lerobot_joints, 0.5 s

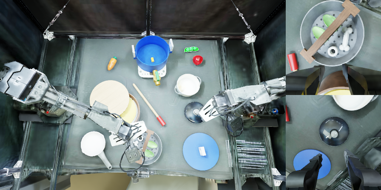R joints 13 -28 40 -1 76 -112, -36 -257 155, 2 1 -100, 60 -80 1, 43. L joints -21 10 10 -1 54 44, -156 53 117, -11 -25 -96, -41 89 -18, 27. Camera -211 12 924, 29 1 -96, 2 -100 0
{"right_j1.pos": 13.3, "right_j2.pos": -28.4, "right_j3.pos": 40.2, "right_j4.pos": -1.3, "right_j5.pos": 76.3, "right_j6.pos": -112.0, "right_grip.pos": 68, "left_j1.pos": -20.6, "left_j2.pos": 10.0, "left_j3.pos": 9.9, "left_j4.pos": -0.5, "left_j5.pos": 53.5, "left_j6.pos": 44.4, "left_grip.pos": 43}

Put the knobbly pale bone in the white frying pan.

{"right_j1.pos": 13.3, "right_j2.pos": -28.4, "right_j3.pos": 40.2, "right_j4.pos": -1.3, "right_j5.pos": 76.3, "right_j6.pos": -112.0, "right_grip.pos": 70, "left_j1.pos": -25.0, "left_j2.pos": 12.4, "left_j3.pos": 14.1, "left_j4.pos": -1.0, "left_j5.pos": 45.5, "left_j6.pos": 58.1, "left_grip.pos": 43}
